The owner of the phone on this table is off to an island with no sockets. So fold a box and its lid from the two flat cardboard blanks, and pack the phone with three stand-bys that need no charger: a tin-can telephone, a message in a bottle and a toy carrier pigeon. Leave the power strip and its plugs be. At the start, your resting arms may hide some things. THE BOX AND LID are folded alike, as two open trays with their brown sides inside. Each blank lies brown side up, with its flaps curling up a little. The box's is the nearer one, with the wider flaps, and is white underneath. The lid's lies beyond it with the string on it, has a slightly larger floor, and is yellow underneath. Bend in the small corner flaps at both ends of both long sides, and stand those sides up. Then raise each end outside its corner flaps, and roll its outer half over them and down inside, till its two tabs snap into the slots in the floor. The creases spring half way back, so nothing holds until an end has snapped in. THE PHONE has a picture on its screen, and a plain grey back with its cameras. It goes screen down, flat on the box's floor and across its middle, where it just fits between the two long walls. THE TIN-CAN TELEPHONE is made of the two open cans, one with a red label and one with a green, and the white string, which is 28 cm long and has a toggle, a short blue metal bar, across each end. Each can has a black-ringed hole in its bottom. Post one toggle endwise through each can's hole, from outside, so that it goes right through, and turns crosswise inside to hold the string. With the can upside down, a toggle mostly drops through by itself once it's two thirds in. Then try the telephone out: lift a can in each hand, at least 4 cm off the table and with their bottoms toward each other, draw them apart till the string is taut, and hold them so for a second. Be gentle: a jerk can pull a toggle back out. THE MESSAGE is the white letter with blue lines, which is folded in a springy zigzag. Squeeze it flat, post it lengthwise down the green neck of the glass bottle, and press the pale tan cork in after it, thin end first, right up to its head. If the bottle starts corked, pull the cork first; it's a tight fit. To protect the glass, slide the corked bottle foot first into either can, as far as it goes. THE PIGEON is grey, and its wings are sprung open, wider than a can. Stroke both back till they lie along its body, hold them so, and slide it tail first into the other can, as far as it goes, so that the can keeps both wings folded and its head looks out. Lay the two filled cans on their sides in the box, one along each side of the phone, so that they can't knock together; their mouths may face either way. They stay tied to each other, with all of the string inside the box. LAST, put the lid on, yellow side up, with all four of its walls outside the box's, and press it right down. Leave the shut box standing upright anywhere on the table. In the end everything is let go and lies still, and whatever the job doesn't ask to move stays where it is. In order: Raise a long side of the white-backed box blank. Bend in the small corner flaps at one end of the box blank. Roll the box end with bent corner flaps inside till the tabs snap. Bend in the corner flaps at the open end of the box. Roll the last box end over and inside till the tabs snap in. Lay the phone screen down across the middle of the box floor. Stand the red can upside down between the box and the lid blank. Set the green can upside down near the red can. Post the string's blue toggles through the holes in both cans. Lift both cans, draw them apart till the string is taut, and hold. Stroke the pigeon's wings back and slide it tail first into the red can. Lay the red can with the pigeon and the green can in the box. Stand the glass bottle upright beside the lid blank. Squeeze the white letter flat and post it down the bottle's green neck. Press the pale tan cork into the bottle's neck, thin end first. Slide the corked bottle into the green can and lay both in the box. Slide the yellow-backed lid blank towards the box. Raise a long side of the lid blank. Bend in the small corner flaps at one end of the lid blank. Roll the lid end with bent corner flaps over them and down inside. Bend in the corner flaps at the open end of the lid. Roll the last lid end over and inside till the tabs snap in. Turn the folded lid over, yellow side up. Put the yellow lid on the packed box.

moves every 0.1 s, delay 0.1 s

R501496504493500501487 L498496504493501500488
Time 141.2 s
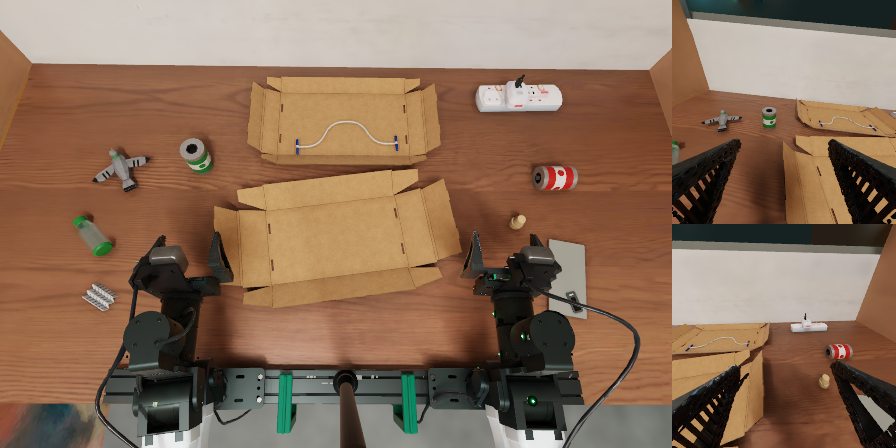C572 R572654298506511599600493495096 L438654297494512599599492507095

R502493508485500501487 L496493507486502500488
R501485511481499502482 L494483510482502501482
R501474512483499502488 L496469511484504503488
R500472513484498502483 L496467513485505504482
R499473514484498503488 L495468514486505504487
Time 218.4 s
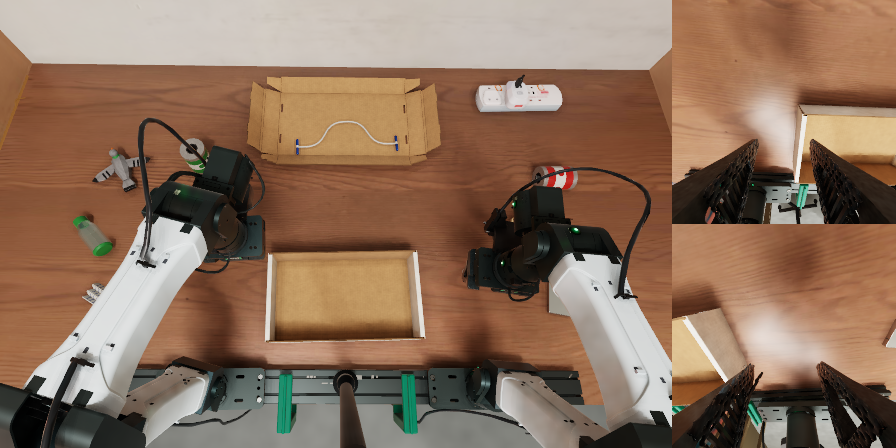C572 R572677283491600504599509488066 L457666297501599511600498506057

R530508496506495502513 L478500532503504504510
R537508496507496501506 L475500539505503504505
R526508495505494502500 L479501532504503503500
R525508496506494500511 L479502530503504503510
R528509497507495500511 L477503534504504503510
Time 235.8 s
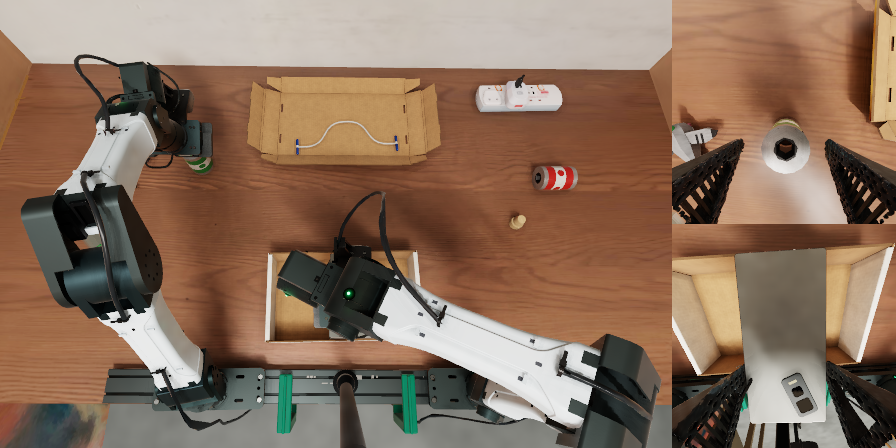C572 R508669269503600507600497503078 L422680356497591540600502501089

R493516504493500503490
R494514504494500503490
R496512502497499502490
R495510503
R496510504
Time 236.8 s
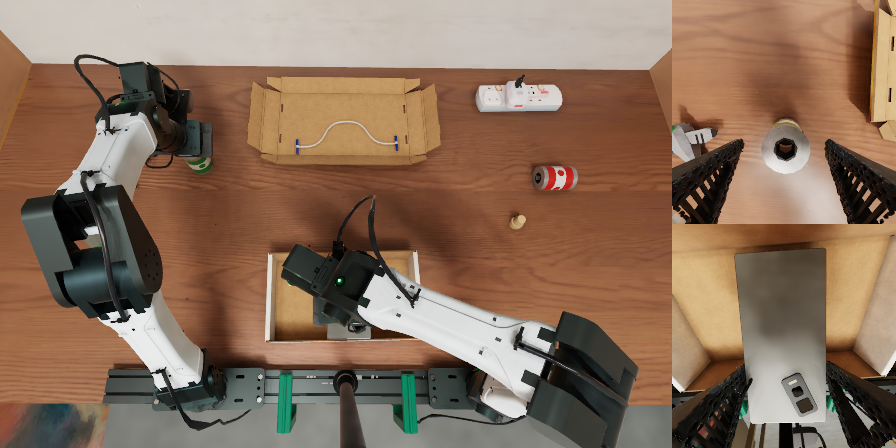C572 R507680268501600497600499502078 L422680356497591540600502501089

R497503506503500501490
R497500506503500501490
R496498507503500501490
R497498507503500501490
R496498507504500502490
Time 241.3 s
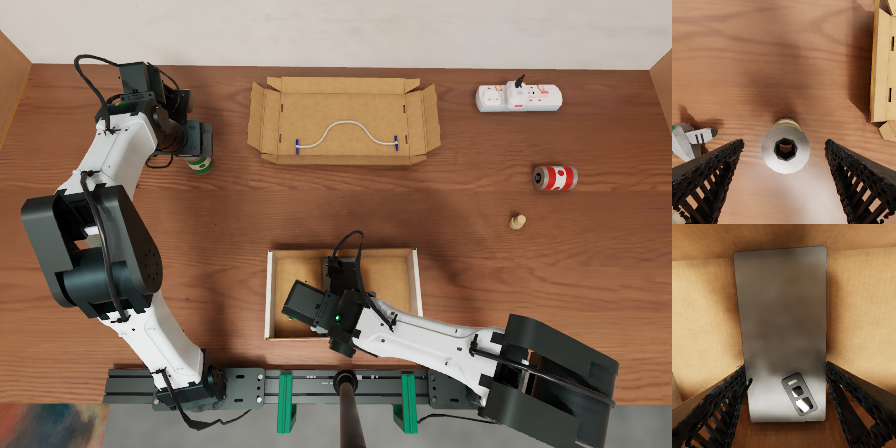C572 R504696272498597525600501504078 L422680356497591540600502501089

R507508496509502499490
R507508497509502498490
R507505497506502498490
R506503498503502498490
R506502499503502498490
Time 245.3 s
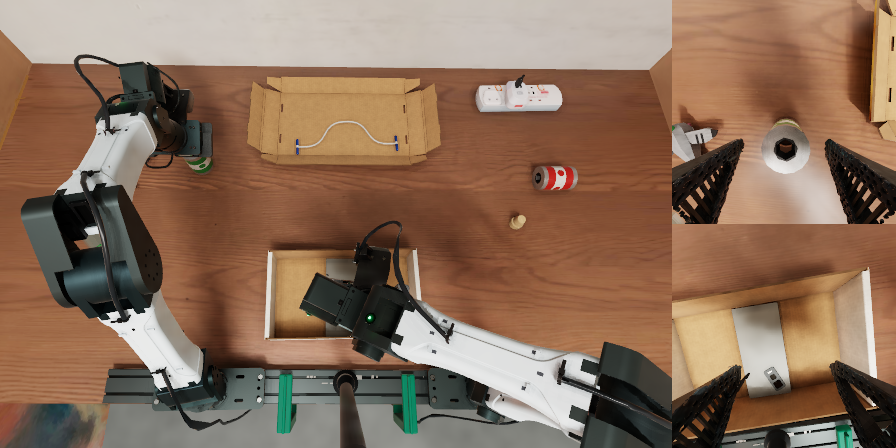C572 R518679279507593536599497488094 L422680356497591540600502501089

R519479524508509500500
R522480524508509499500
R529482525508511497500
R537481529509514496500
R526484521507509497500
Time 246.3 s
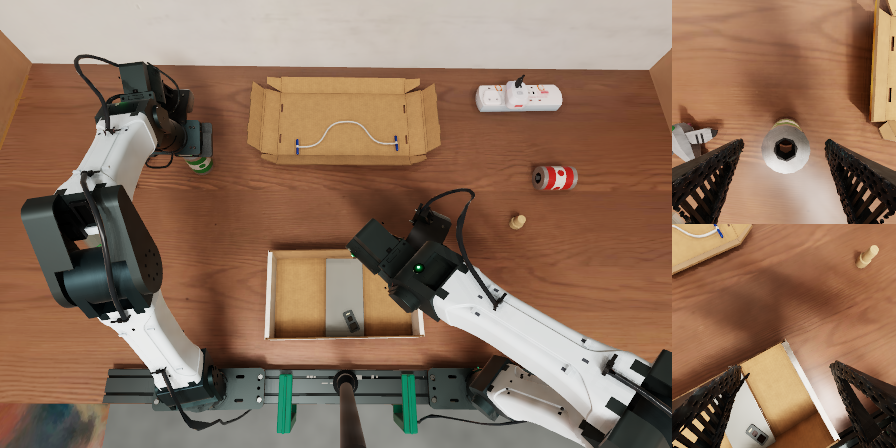C572 R541672295527587542590493456094 L422680356497591540600502501089

R543490526508513492500
R543491527508513492500
R543492526507513492500
R544494525506513491500
R544496524505513491500
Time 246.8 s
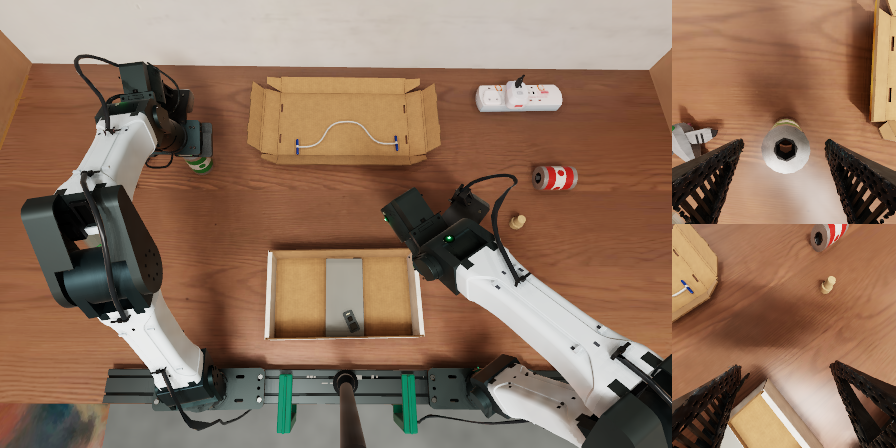C572 R555671304539581542580493440094 L422680356497591540600502501089

R544495524505514491500
R544495524505514491500
R543493526506514491500
R542490528507513492500
R542487530507513492500
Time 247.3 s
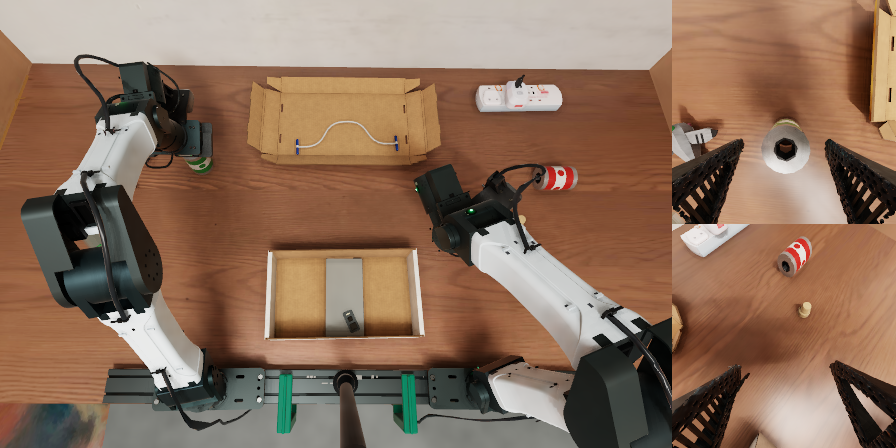C572 R572673311554576537565490425094 L422680356497591540600502501089

R541484531508514492496
R542484532508514492500
R542485531508514492500
R543486530507515492500
R543487530507515491500
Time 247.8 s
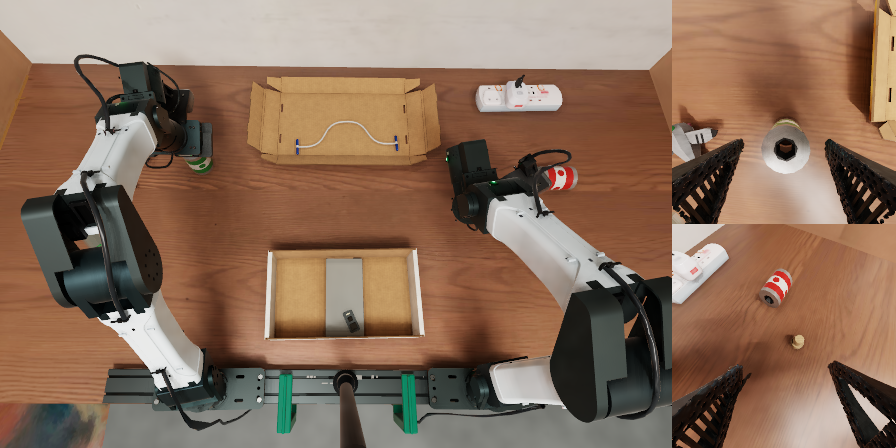C572 R589673322567569529547491412091 L422680356497591540600502501089

R543487530508515491500
R544487529508515492500
R545487529509516492500
R545488529510517492500
R544490528509517492500
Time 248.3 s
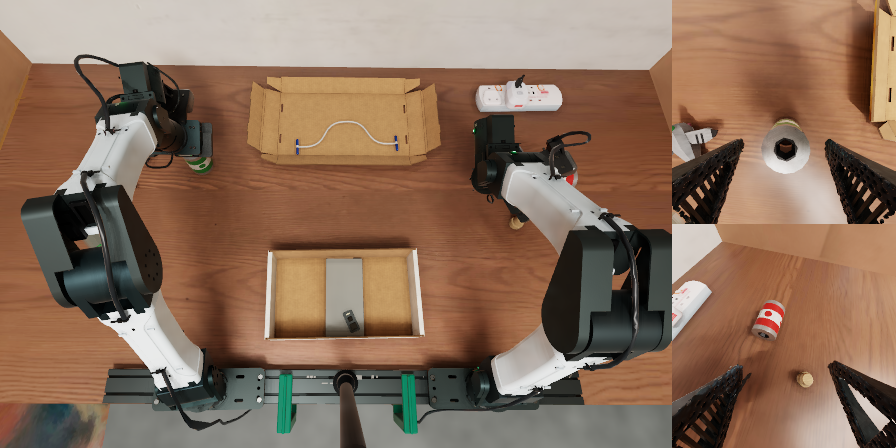C572 R605674332577562519529493405091 L422680356497591540600502501089

R545490528509517492500
R545490526509517491500
R543495523508516492500
R538499519507514492500
R532500516506512493500
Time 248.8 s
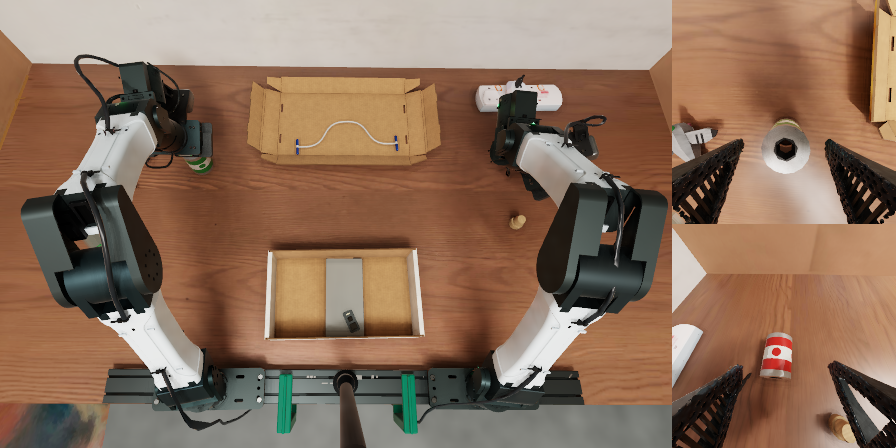C572 R618675341583555509512499401091 L422680356497591540600502501089

R526498512505510494500
R519499508505507495500
R513501506504505496500
R510503505503504497500
R509504504503503497500
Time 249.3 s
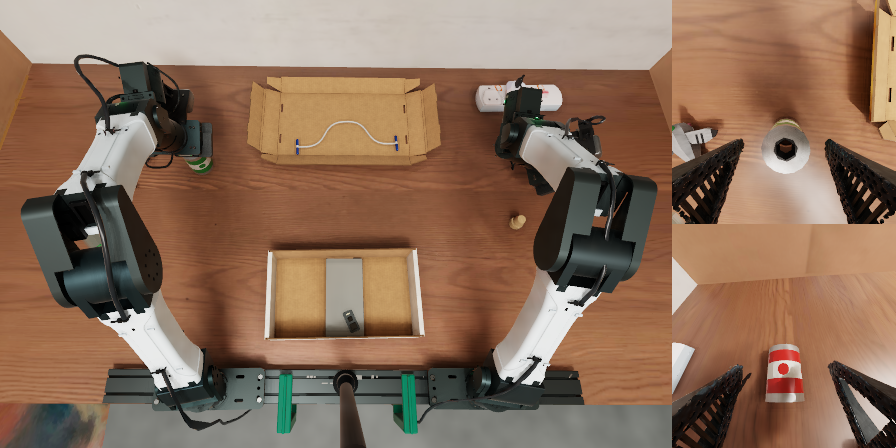C572 R624680343585552504504501400091 L422680356497591540600502501089

R509502505503503497500
R509501503502503497500
R509504502501503497500
R509505502502503497500
R509501502502503497500
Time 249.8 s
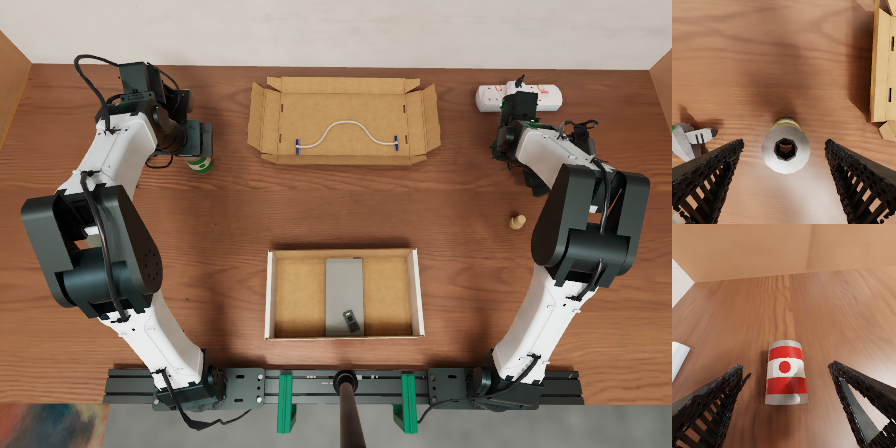C572 R624683344585552504503503400091 L422680356497591540600502501089

R508499500501503498500
R508498500501502498500
R508498500501502498500
R508498499500502498500
R508499498500502498500
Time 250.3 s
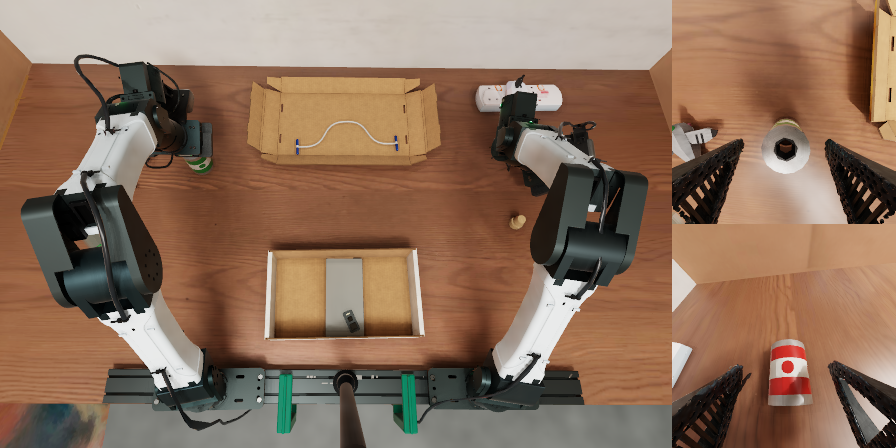C572 R624683345585552505503504400091 L422680356497591540600502501089

R508498498500502498500
R508499498499502498500
R508499498499502498500
R508499498499502498500
R508499498499502498500
R508499498499502498500
R508499498499502498500
R507499498499502498500
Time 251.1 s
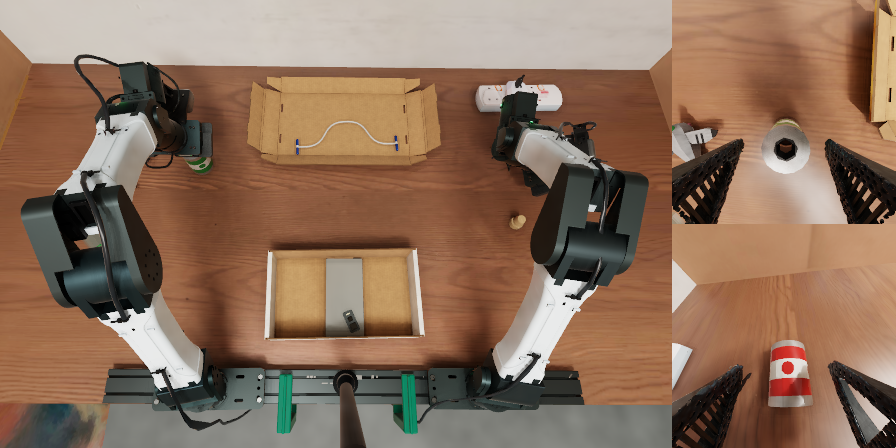C572 R625683345586551504502504400091 L422680356497591540600502501089

R505498500
R502496502
R501496503
R501496503
R501496503
R501496503
R501496503
R501496503
R501496503
R501496503
R501496503
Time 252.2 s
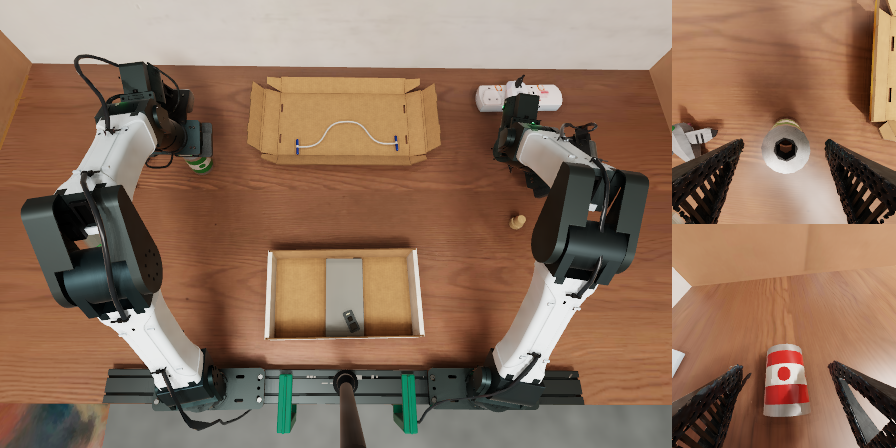C572 R626684344586550503501503400091 L422680356497591540600502501089

R500498502
hold
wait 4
R500503500 L501503500
R501507500 L502507500499500499500
R501510500 L502510499
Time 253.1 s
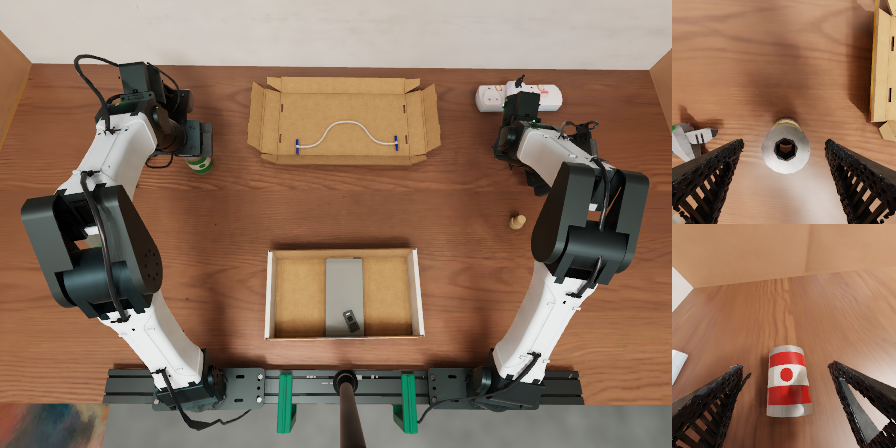C572 R626683345587550503501503400091 L422680357497591541600502501089

R501512500499500500500 L502514498497500499500
R501513499 L503518497496500499500
R501513499 L503521496495500499500
R501512500499500500500 L503524496495500499500
R501512499 L503526497495500499500
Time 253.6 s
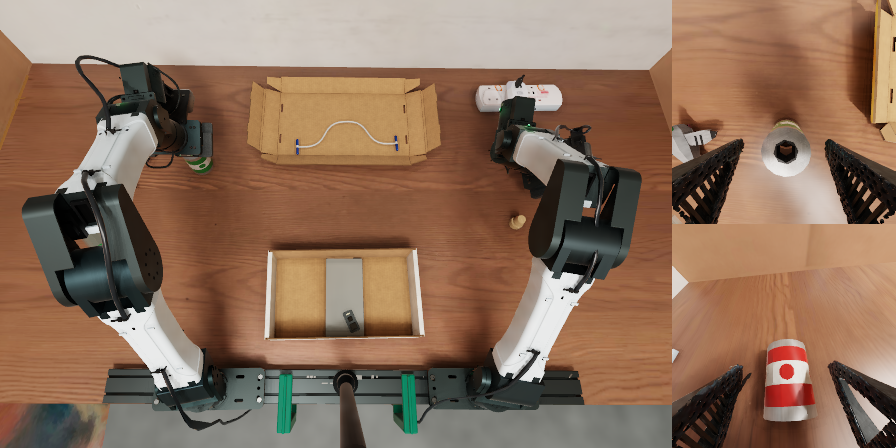C572 R626688345586550502501502400091 L422681357497592540600502501089

R501512499 L503526497495500499500
R501511500 L503527496494500499500
R501507499 L503523496495500499500
R501508498499500500500 L503521497496500499500
R500509498 L503520497496500499500
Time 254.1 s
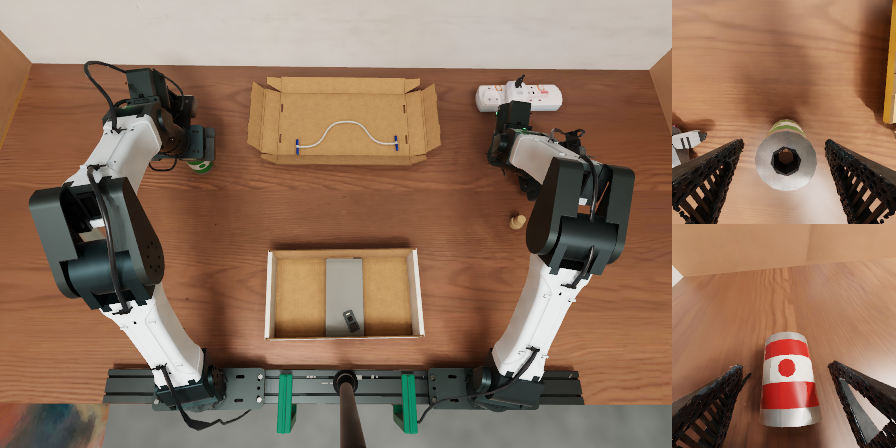C572 R626691345586550502501501400091 L422685357498592538600502501089

R500510498 L503520497496500499500
R501510499 L503522496495500499500
R501509499499500500500 L503523497496500499500
R500508499 L503521497496500499500
R500506499 L503518497496500499500
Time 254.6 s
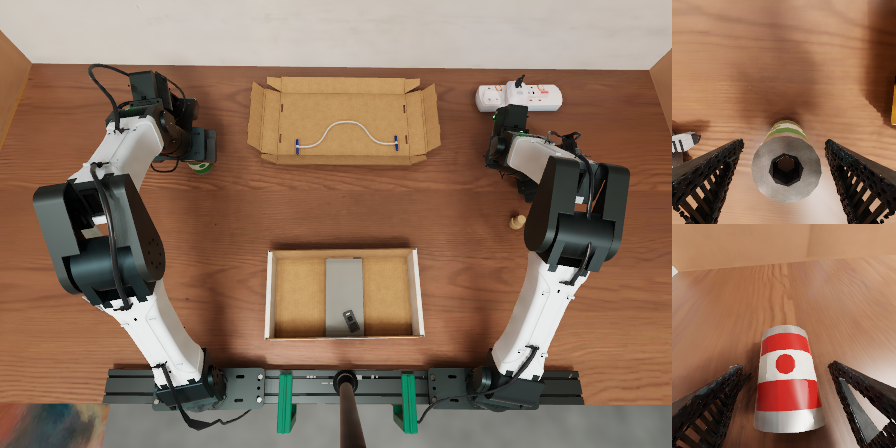C572 R626695344586550501501499400091 L422688357498593537600502501089

R501502500 L504516496496500499500
L504515496497500499500
L504514496497500499500
L503514496497500499500
L504514496496500499500
L504514496496500499500
L503514496497500499500
L503513496497500499500
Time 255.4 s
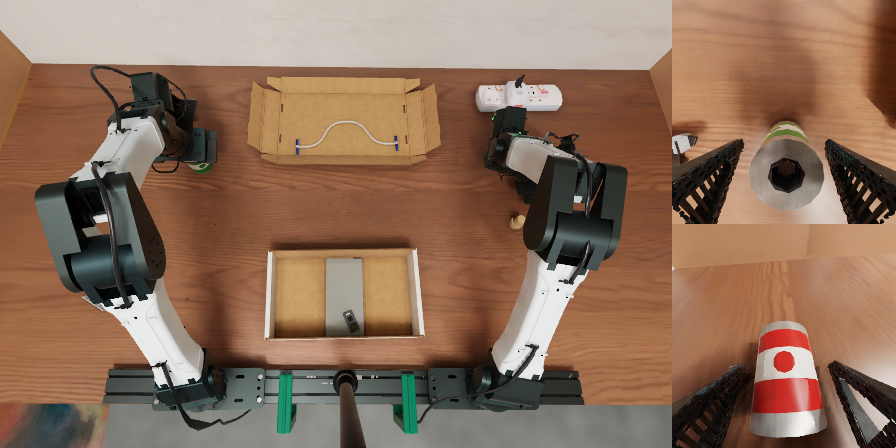C572 R626695345586550501501500400091 L422689357498593537600502501089

L504514496497500499500
L504514496497500499500
L504514496497500499500
L504514496496500499500
L504514496496500499500
L503512496497500499500
L503509497
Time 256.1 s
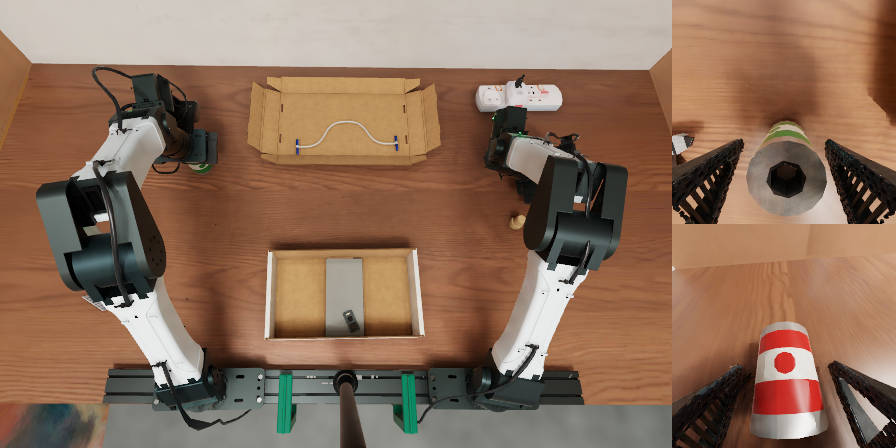C572 R627695345586550501501500400091 L422690357498593536600501501089

L503508497
L503508497
L504508497
L503508497
L503508497
L503508497
L503508497
L503508498
L503507498
L503507498
R500500499500500500460 L503507498498500499460
R500500499500500500460 L502507498498500499460
R499501499500500500470 L502507498498500499472
R499501499500500500487 L503507498498500500487
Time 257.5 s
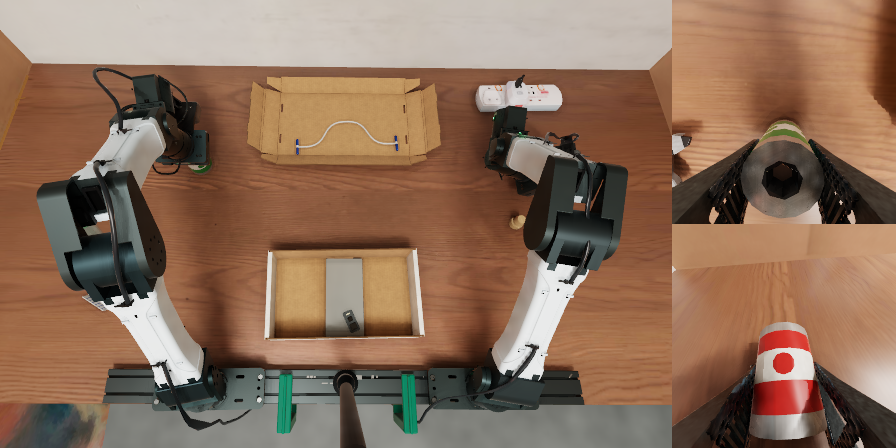C572 R627695345586550501501500400053 L422690356498594535600501501053

R499501499500500500488 L503507498498500500488
R499501499500500500488 L502507498498500500488
L501507498
L502507498
L502507498
L502507498
L501507498
L501507498
L501507498
L501507498
L501507498
L501507498
L501507498
L500507498
L500507498
L501506498
R498477500 L502491498
R496453500499499501490 L503475498
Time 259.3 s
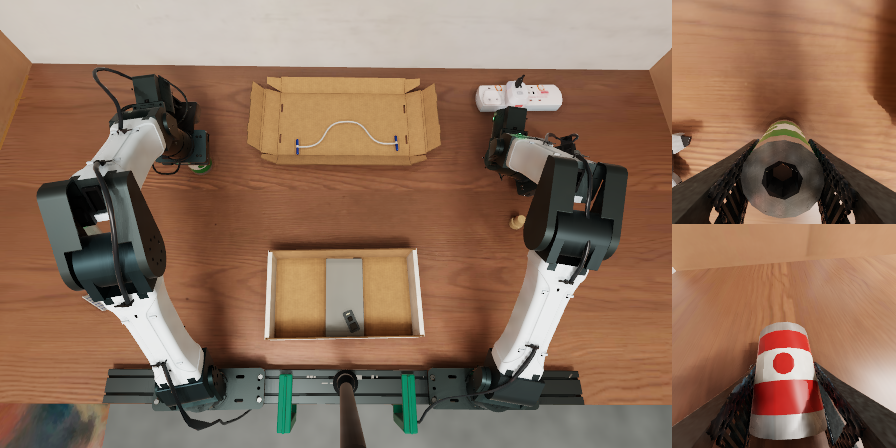C572 R627695344587550500501498400053 L422690356499594535600501502053

R482443501502499508490 L506460499
R469435508509499513490 L508447505504501500490
R458446516515500517490 L512439510508501501490
R452462519516500520490 L515434512511501501490
R459478516514501518490 L514435512512501502490
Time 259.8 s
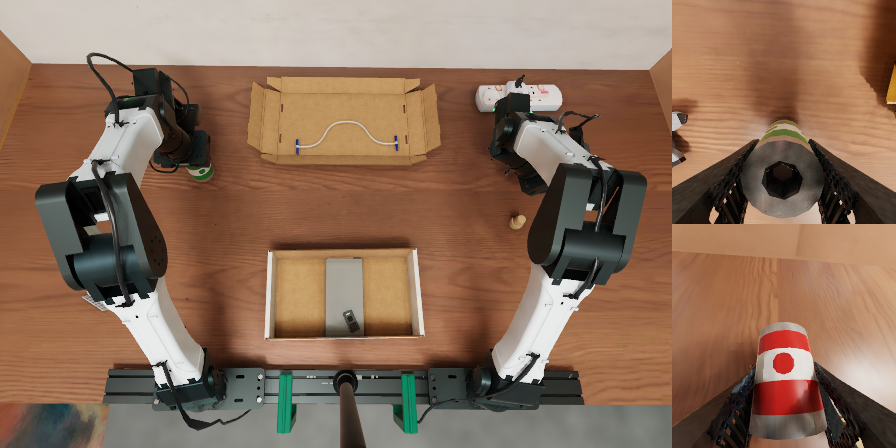C572 R617683338579562495503489401052 L425686351501597524600498502053

R459484512512502519490 L520440508513500502490
R457482510511502520490 L527448503512500502490
R460478512512501518490 L527455499510500502490
R457476514513501519490 L529464494508500501490
R454476512512501520490 L529470490507499501490
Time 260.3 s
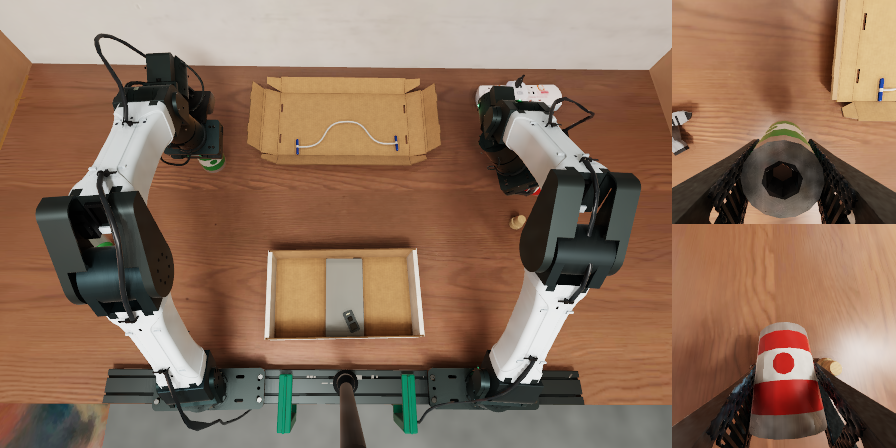C572 R601684337560580494503491400052 L436676350501596529600499500053

R458477511511501519490 L525472491507498501490
R455478511511501520490 L528470493509498501490
R453478510510501521490 L529469493509498501490
R457478510509501519490 L526470493509498501490
R454478510509500521490 L528472493509498500490
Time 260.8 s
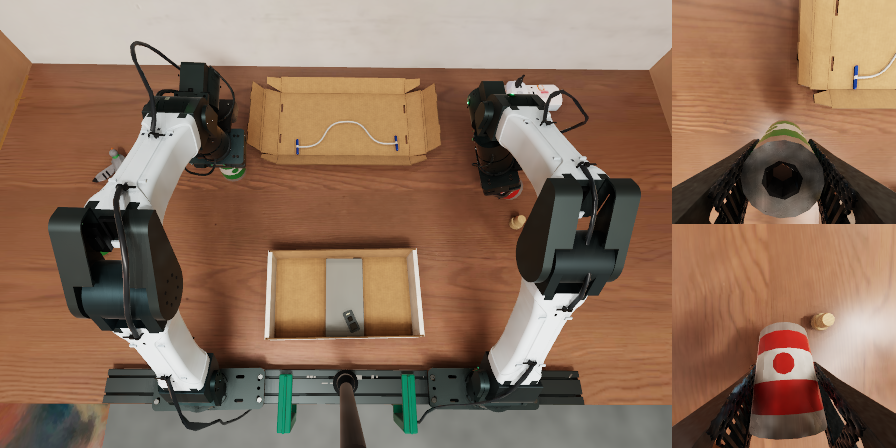C572 R586684335540591495503493400052 L448675345501596528600499500053

R451478509509500522490 L528473491509498500490
R455477509509500520490 L525474492508498500490
R452477507508500521490 L528474492508498500490
R449479505507501523490 L529475492508498500490
R453480504506500521490 L526475493508498500490
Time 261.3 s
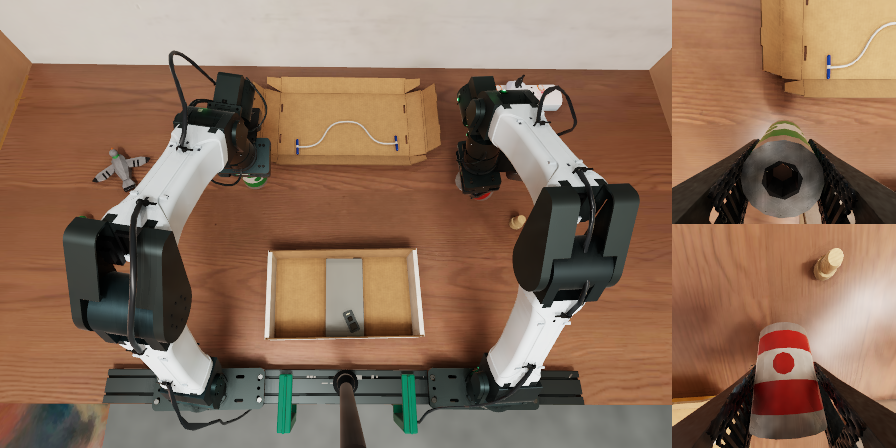C572 R571683334518598497503496400052 L460675340501596529600499500053

R451480503506500522490 L527476493509498499490
R448481500506500523490 L527477493509497499490
R453482500505500521490 L525478493509498500490
R450482499505500522490 L527479493509498499490
R448483500505500524490 L528481492508497499490
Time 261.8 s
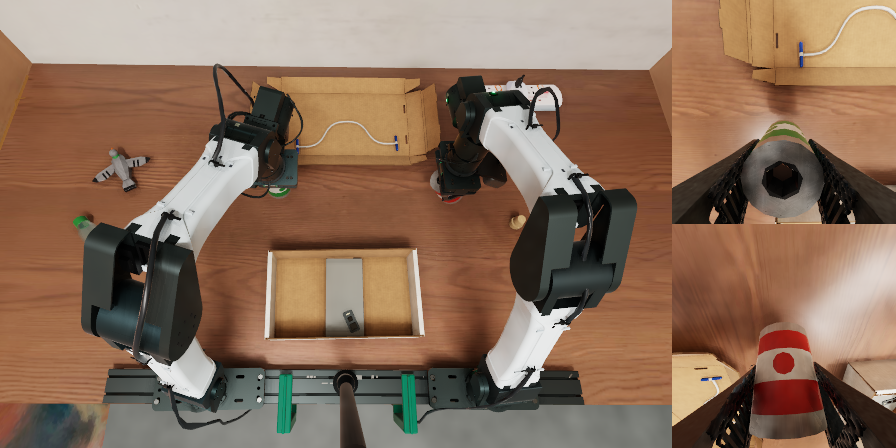C572 R557682332498600497503498400052 L471676336501595530600499499053

R452482499504500522490 L524481493508497499490
R449481499504500524490 L520486496508498499490
R446480499505500525490 L514491498508497499490
R451480498504499523490 L509492499507498499490
R450480497503499523490 L507495500507498499490
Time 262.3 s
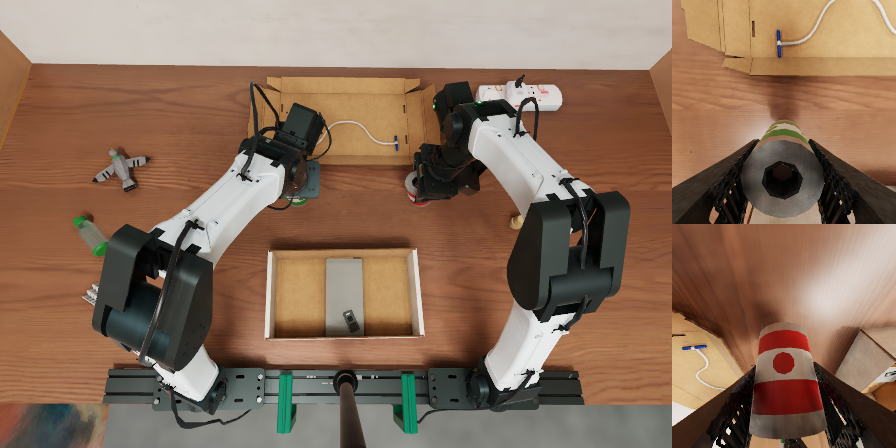C572 R540683330473596499502499400052 L481680332501595532600499500053

R453482498503499522490 L505497501506499499490
R455482498503500521490 L505498501505499500490
R463481498503500518490 L504496501505499500490
R473485500503500514490 L503497502505499500490
R480488501503499511490 L500499502504499500490
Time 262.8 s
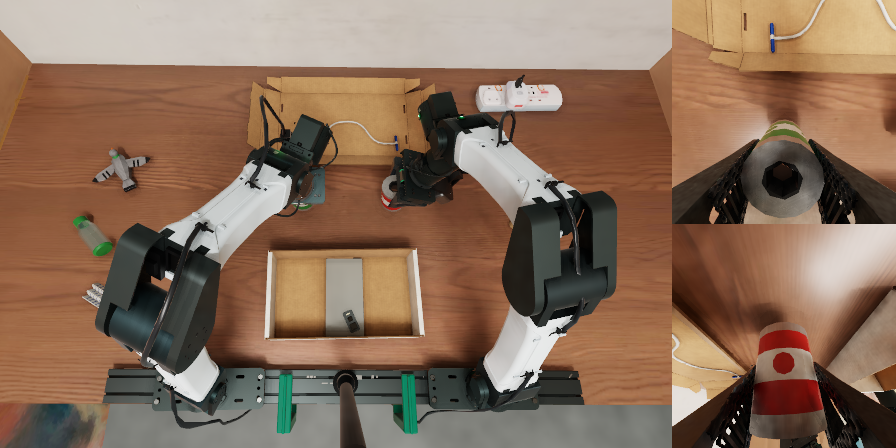C572 R529684329457590499501500400052 L483682331501594534600498501053

R484491502503499508490 L500500502503500501490
R486492503503499507490 L500499503503500501490
R487493503503499507490 L500499503503500501490
R487494502503499506490 L500499502503500501490
R487495502502498506490 L500499502503500501490
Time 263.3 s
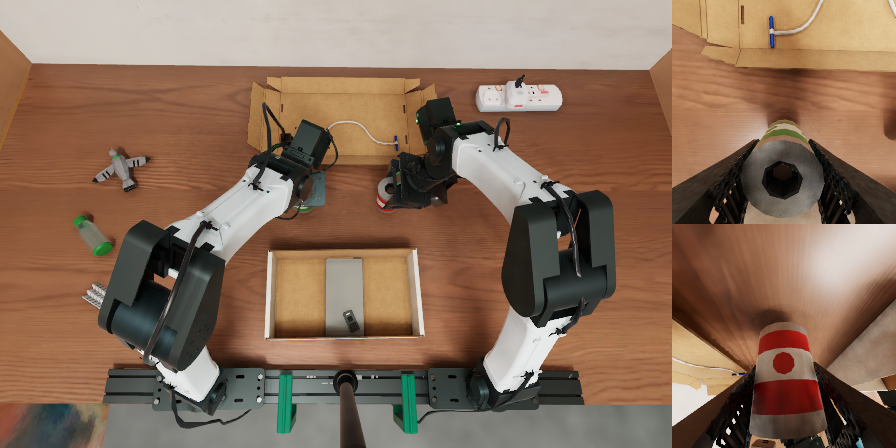C572 R527687329454589501501501400052 L483685331501594535600498501053

R487496502502498506490 L500499503503500501490
R488495503502498506490 L501497503503500501490
R489494502501498505490 L501495503503500500490
R489493502501498505490 L501493503504500500490
R489493502502498505490 L501493503504500500490
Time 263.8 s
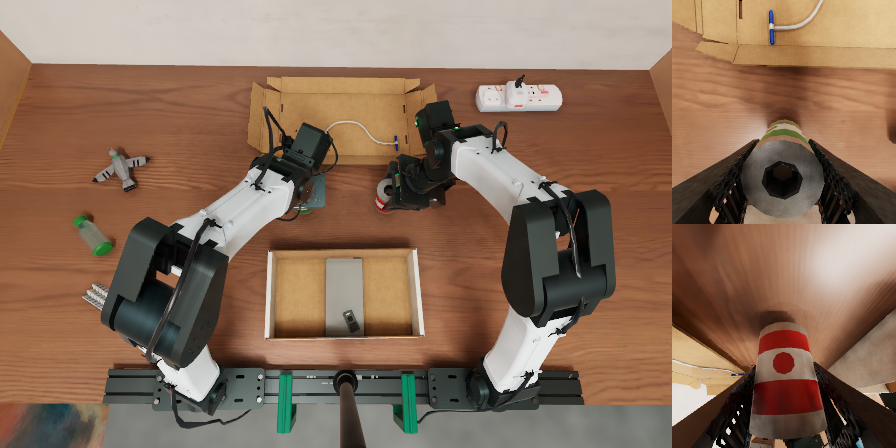C572 R527687329453588501501502400052 L483687331501594535600498502053

R489493502501498505490 L500492502503500501490
R489493502501498505490 L501491503503500501490
R489492502501498505490 L501491503503500500490
R489492502501498505490 L501491503503500500490
R489492502501498505490 L501491503503500500490
R489492502501498505490 L501491503503501500490
R489492502501498505490 L501491503503500500490
R491492503501499504490 L501491503503500500490
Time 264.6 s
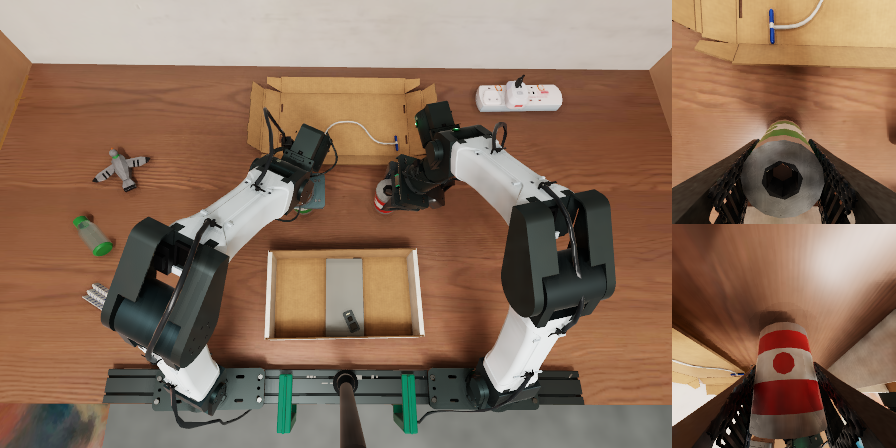C572 R526687329451587501501502400052 L483687331501594535600498502053

R493493504502499503490 L501491503503500500490
R496494505 L501491503503500500490
R497495505 L501491503503500500490
R498495505 L501491503503501500490
R498495505 L501491503503501500490
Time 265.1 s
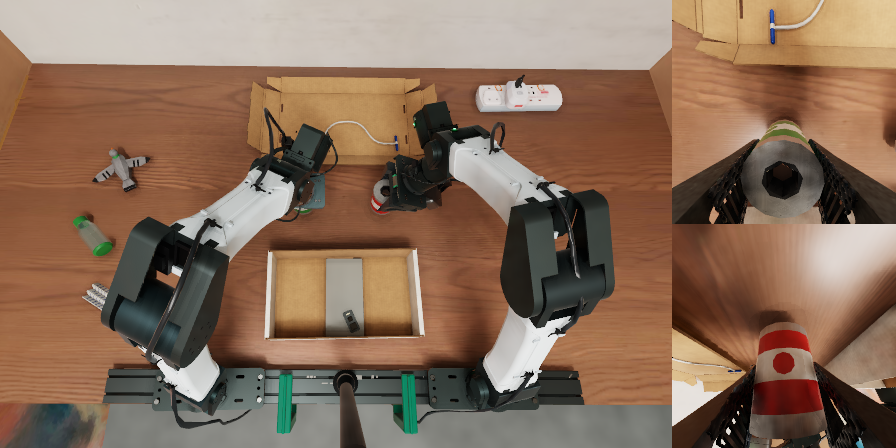C572 R524687328450586500502501400052 L483687331500594535600499502053

R498495505 L501492503
R498495505 L501492502
R498495505 L502492502
R498496505 L502492502
R499496504 L501492502
R499496504 L501492503
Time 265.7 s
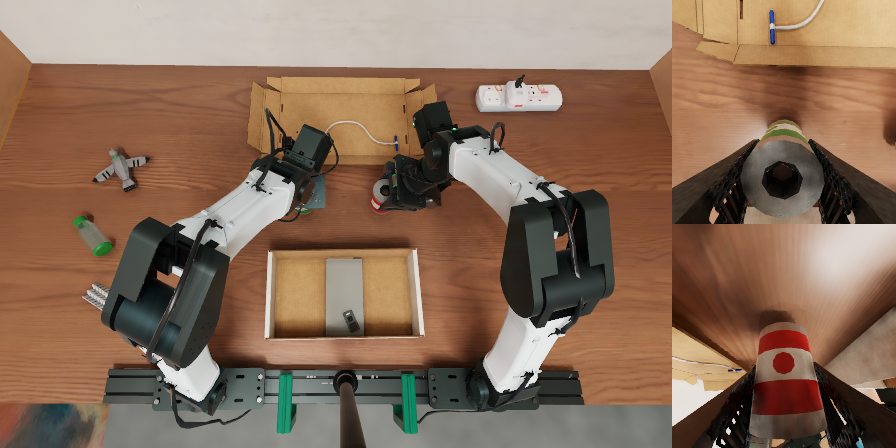C572 R524687328449586501502502400052 L483687331500594535600499502053

R499496504 L501492503
R499496504 L501492503
R499496504 L501492502
R499500504501500500490 L501496503
R499504504500500500490 L501500502501500500490
R500508503 L500504501
R500511501498500499490 L500507500499500501490
R500513500497500499490 L500509500
R500513500497500499490 L499512499497500502490
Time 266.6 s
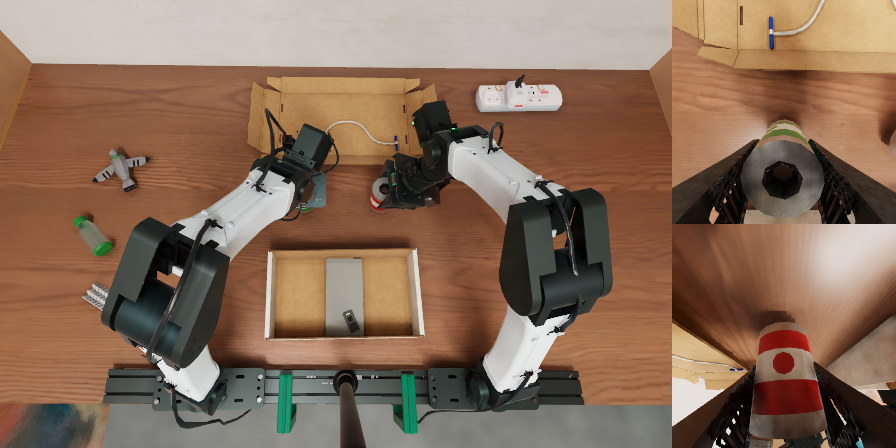C572 R524688329449586501502502400052 L483687332501593537600499502053

R501512500497500499490 L499515498497500502490
R501511500 L500516499496500502490
R500509500 L500512499497500501490
R501507500 L500509500
R501506500 L501505501
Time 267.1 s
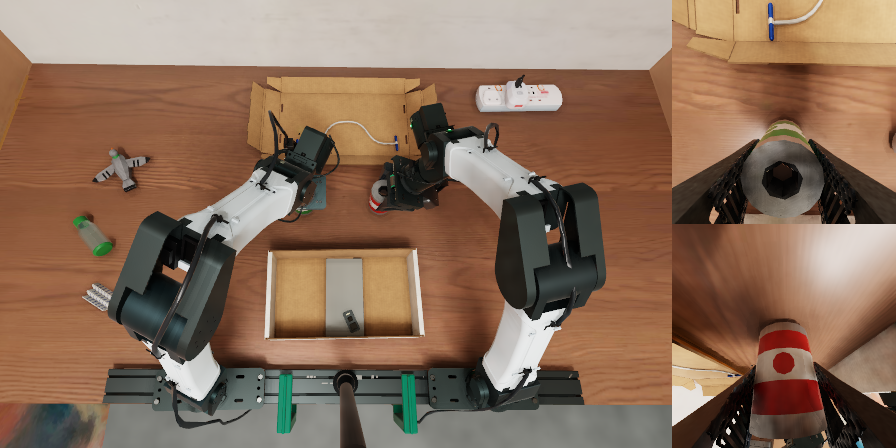C572 R524690330450586500502501400052 L483690332499594535600500502053

R501506499 L501505501
R501506499 L501505501
R501506499 L501505501
R501506499 L501505501
R501506499 L501504501
R501505500 L501504501
R501503500 L501504501
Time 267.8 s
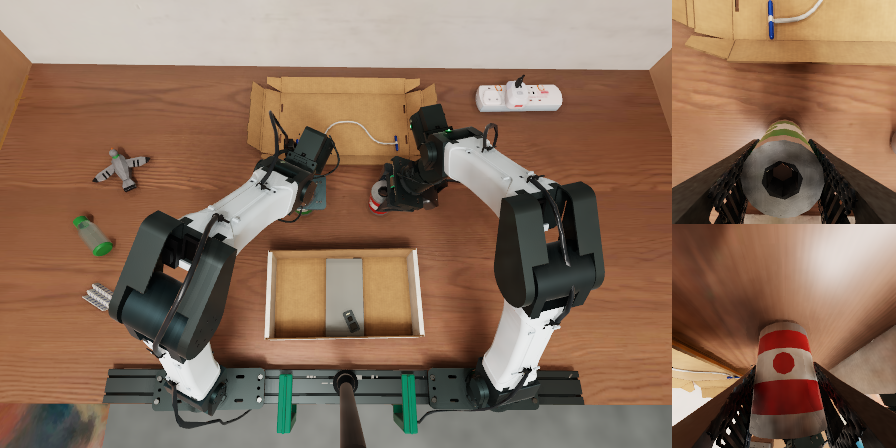C572 R524691329450586499502500400052 L483690331499594534600500502053

L501503501
L501503501
L501503501
L501503501
L501503501
L501503500
L500503499
L500503499
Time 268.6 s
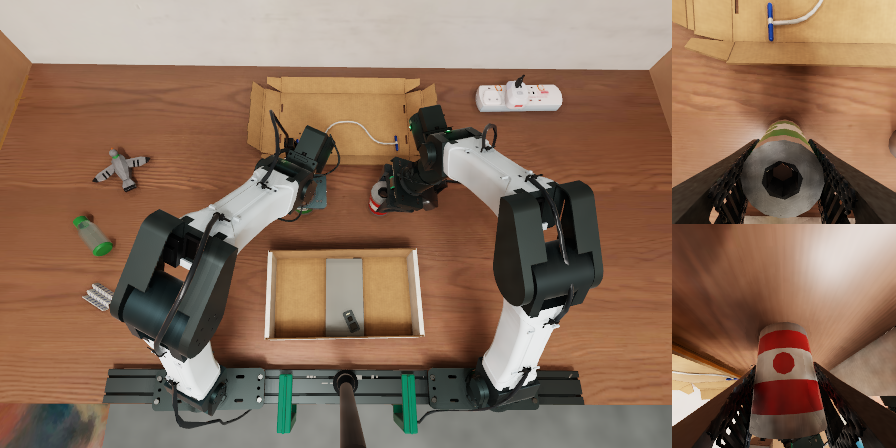C572 R524692329450586499502500400052 L483690332499594534600500502053

L500503499
L500503499
L500503499
L500503499
L500503498
R500500500500500500533 L500503498499501500533
R500500500500500500533 L500503498499501500533
R500500500500501500520 L500501498500501500520
L501496500
L501495500
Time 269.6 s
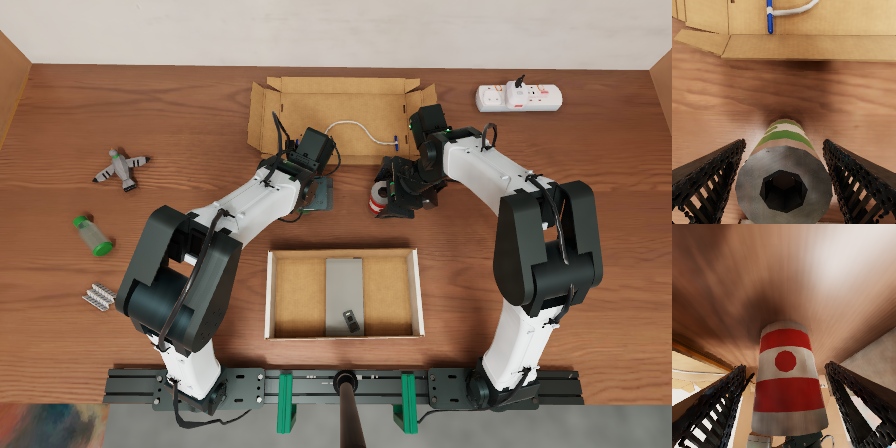C572 R524691330450586499502500400084 L483692332498594533600501502084

R501501498 L500495499
R501501498 L500495499
R501501498 L500495499
R501501498 L500495499
R501501498 L500495499
R501501498 L500495499
R501501498 L500496499
R501501498 L500496498
R501501498 L500496498
R501501498 L500496498
R501501498 L500496498
R501501498 L500496498
R500501498 L500496498
R500501498 L500496498
L500496498
L500495499
L501494500
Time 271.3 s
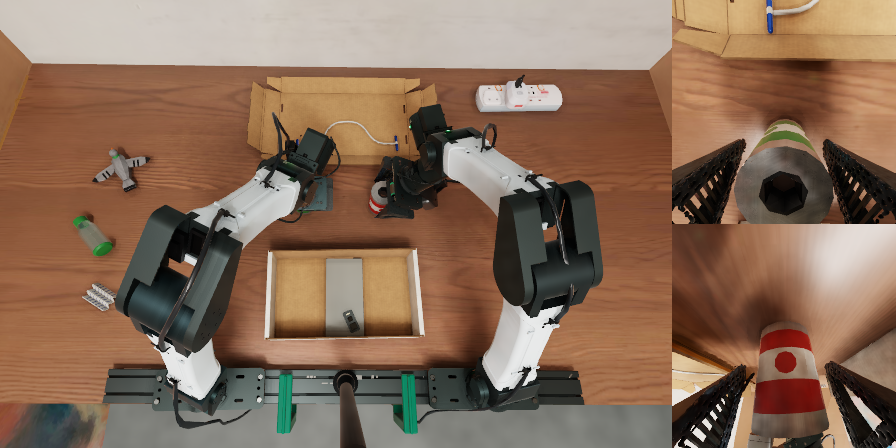C572 R524692330450586499502500400084 L483693332498594533600501502084

L501494500
L501494500
L501494500
L501494501
L501495501
L501495501
L501495500
L501495500
L501495500
R505476500 L500474499
R511453501 L498453497501499499500
R511437510507495497495 L499438511507499499488
R509427527517489495495 L503431532514499497488
R507439528520485492491 L499448543517499498470
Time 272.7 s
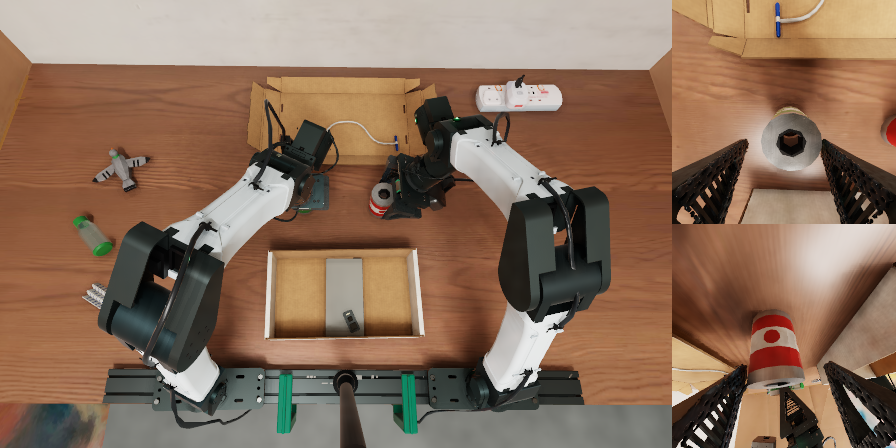C572 R526678328452588495504496400080 L483679331499594535600500502073

R508455524519484490494 L493466546518499501475
R508469518516486489500 L488480543516498502488
R508472517515485489494 L484488546515497503480
R506472517515484488494 L483496549516497503480
R504475516514485489500 L484503544513497504490
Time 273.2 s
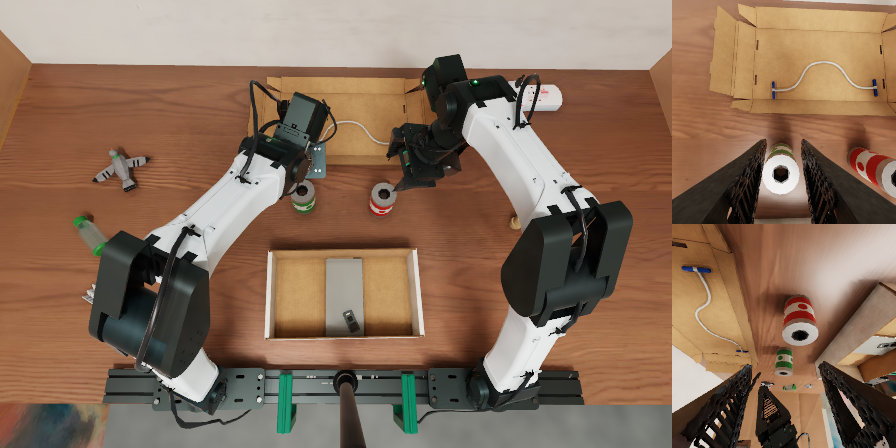C572 R529665335461592503520512403068 L483669348503582557600495501030

R504481516513485489493 L484522534508497505500
R505486514512485488493 L485536529506497505500
R505489515511486488500 L484544523504497505500
R505494515511485487493 L481556516501497506500
R506497515510485487493 L481558515501497506500
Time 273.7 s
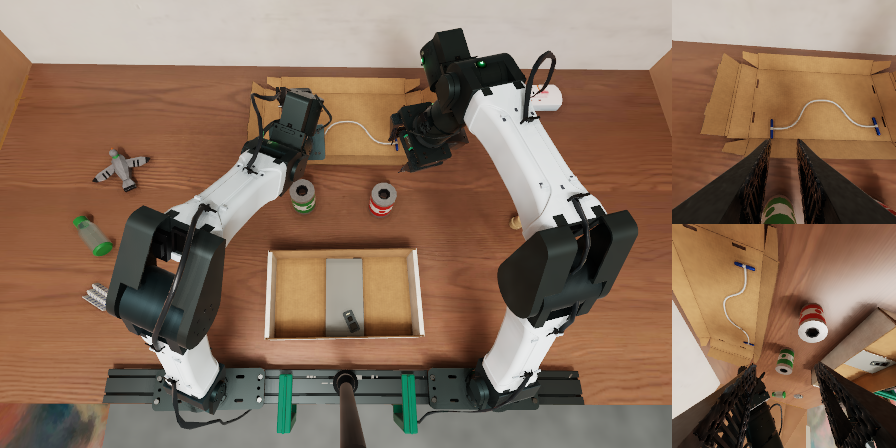C572 R529658339469594512535523409060 L483674360504572570600494501030

R506498514510485487500 L482555513500497506500
R506499516511484486494 L483542506498497506500
R506499519513482484494 L484528502497497505500
R506499522515480483491 L485517502497497504500
R506499523516480483494 L486514502498497504500
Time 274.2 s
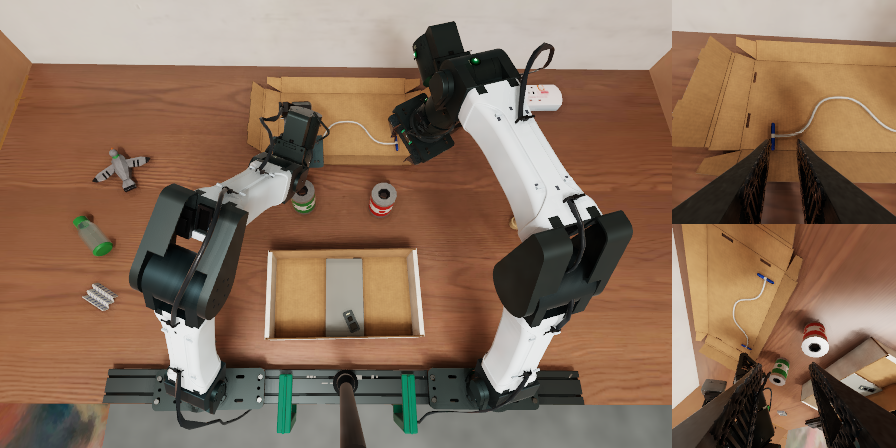C572 R531657343479596519553528420048 L482686364502570572600496501030

R508500522515480482491 L486514502498497504500
R509502519514480481494 L486514502498497504500
R509504516513480481492 L487515501497497503500
R509502514513479481494 L487514502497497503500
R509501514514479481493 L489513501498497503500
